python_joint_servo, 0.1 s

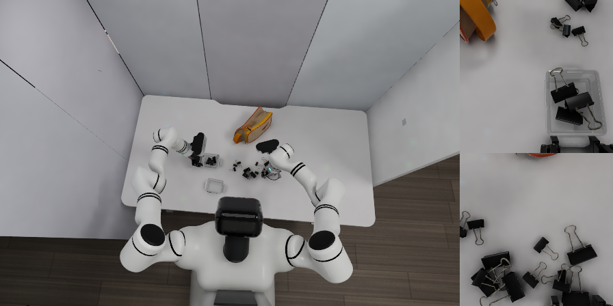R joints 45 108 -121 -63 -135 -79 203, 331 -161 19, 0 0 -100, 31 -95 0, 45. L joints -52 -105 90 23 123 71 -78, 393 174 17, 0 -33 -94, -100 8 -2, 39. Camera 15 12 1276, 32 2 -95, 4 -100 0
right.servo_j([0.793, 1.888, -2.107, -1.096, -2.357, -1.387, 3.542])
right.gripper.move(0.045)
left.servo_j([-0.903, -1.833, 1.569, 0.404, 2.142, 1.236, -1.363])
left.gripper.move(0.039)

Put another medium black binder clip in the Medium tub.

right.servo_j([0.791, 1.893, -2.111, -1.084, -2.360, -1.375, 3.529])
right.gripper.move(0.001)
left.gripper.move(0.000)
